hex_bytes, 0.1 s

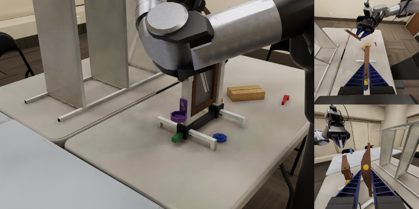R 206 291 1221, -92 3 -40, -40 2 92, 30. L 123 238 1042, 54 56 63, 78 -5 -62, 13. Camera 640, 0 45 89, 100 0 0

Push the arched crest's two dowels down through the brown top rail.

800800800800800800FFF8177E78368227E7770DEF
